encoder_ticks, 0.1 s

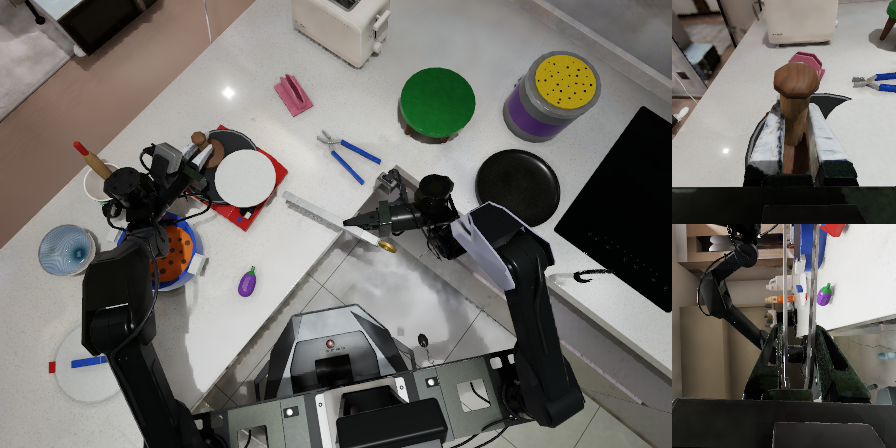R joints 19 138 -56 -71 68 75, 385 -38 119, 3 100 -8, -7 -7 -99, 26. L joints 2 137 -83 -48 -40 14, 599 237 160, 75 -63 -20, -66 -75 -10, 20. Camera 206 25 933, 23 -4 -97, -17 -98 0
2259,3618,1412,1238,2825,2898,26,2067,3605,1102,1498,1594,2211,20

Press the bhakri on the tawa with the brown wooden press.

2259,3618,1412,1238,2825,2898,24,2073,3606,1086,1516,1586,2210,0
